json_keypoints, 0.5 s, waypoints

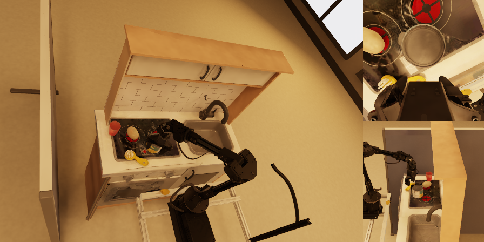R 210 114 76, 0 1 -100, -52 -85 -1, 44. Camera -191 503 912, 46 -48 -75, -27 -88 40
{"arm": {"points": [209.8, 112.3, 196.5, 227.1, 141.0, 76.9, 193.6, 86.6, 76.1]}}

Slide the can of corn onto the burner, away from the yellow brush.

{"arm": {"points": [222.7, 107.8, 155.2, 237.1, 134.2, 35.1, 205.3, 82.4, 35.3]}}
